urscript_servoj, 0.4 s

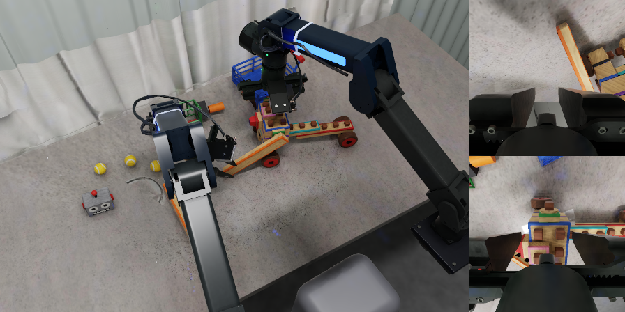R joints 14 150 139 -78 1 -144, 492 -135 149, 1 0 -100, -36 -93 0, 78. L joints -12 155 122 -72 45 134, 401 37 89, -37 -64 -67, 70 -67 26, 29. Camera -169 354 1037, 51 -29 -81, -51 -86 -1
servoj([0.2510, 2.6229, 2.4343, -1.3543, 0.0248, -2.5195]) # right
rq_move(18) # right
servoj([-0.2145, 2.6981, 2.1299, -1.2644, 0.7808, 2.3457]) # left
rq_move(166) # left

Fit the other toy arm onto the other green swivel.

servoj([0.2519, 2.6392, 2.4939, -1.4071, 0.0203, -2.5155]) # right
rq_move(17) # right
servoj([-0.1960, 2.5955, 1.9786, -1.2020, 0.5291, 2.5717]) # left
rq_move(164) # left
